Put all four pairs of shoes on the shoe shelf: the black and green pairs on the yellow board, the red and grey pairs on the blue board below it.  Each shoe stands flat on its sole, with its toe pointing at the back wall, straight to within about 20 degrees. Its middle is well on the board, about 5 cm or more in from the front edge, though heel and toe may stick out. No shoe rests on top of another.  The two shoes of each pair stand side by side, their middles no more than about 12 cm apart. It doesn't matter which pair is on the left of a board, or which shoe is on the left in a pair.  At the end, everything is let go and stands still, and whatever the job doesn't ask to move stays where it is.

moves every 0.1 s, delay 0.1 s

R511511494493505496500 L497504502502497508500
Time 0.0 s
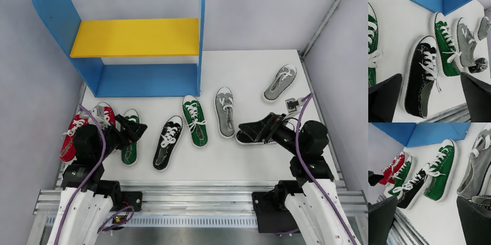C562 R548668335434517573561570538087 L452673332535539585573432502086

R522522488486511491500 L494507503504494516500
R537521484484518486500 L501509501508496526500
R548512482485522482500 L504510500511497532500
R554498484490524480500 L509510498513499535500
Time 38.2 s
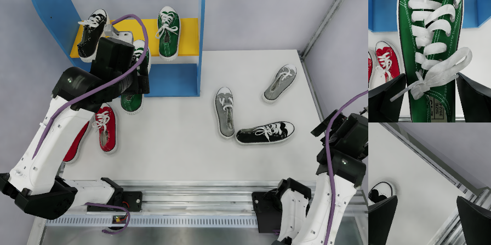C562 R621666321565551556565501424087 L455633352499561579600501501072

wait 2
L504499518502502499490
L507497536504503498490
L509499558504504499490
L508504575503503500490
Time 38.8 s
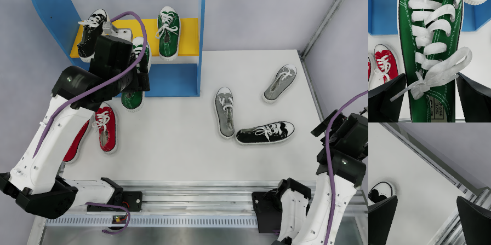C562 R621666321565551556565501424087 L456631358500559581600498501072

L507510581501503502490
L506513579500504502490
L504512573500504502490
L503510570500504501490
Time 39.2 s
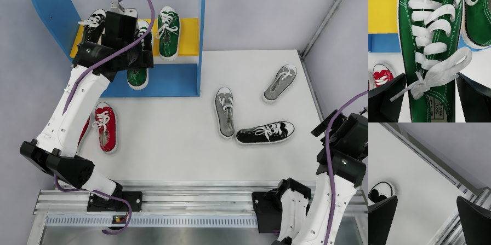C562 R621666321565551556565501424087 L456634379498559581600499503072

L502511565500504501490
L501513563499504502490
L501515555498503502490
L500515550498503502490
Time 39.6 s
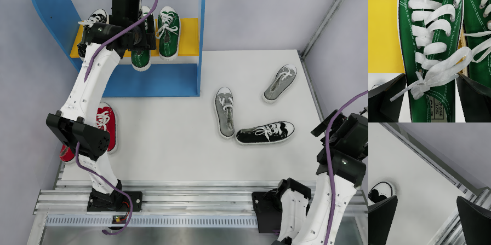C562 R621666321565551556565501424087 L456635403497556583600499504072

L500517536498503501490
L499519525498503501490
L498519510496503502490
L498514505496503502490
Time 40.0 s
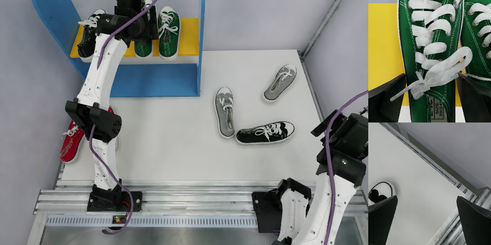C562 R621666321565551556565501424087 L456638412497556583600499504072

L499511504497503501490
L499510503497503501490
L499512502497503501515
L498512502496503502515
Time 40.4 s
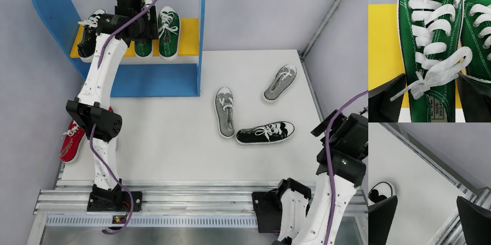C562 R621666321565551556565501424087 L456637412498555583600499504072

L498512502496503502514
L498515499495502502500
L499521499493502502500
L500524498492501502500
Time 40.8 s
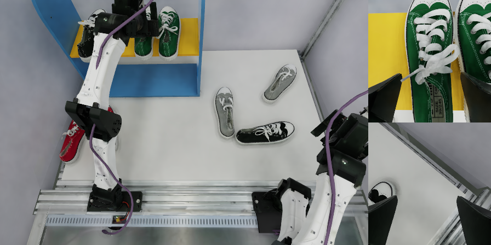C562 R621666321565551556565501424087 L455634414498552585600499503086

L501522498493501502500
L499503496497500502500
L498481495502500503500
L498473488504499501500
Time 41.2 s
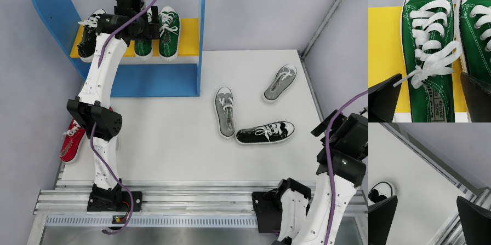C562 R621666321565551556565501424087 L456638414499556583600500501086

L499470481504499500500
L498480462500498500500
L498475448499498499500
L496465429505496498500
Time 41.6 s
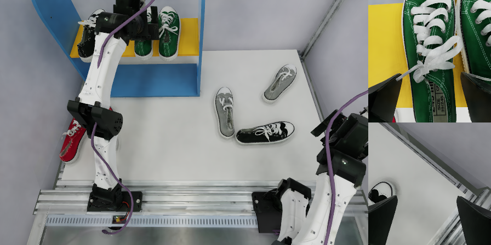C562 R621666321565551556565501424087 L455639409498559581600502501086

L498455416511496497500
L506464407512496496500
L513465412515497495500
L533477436515507493500
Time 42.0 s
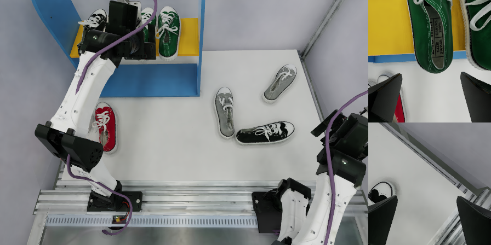C562 R621666321565551556565501424087 L456633381499558582600503499086

L549493457513517492500
L565508476511523492500
L578517484510527492500
L587518483510530493500
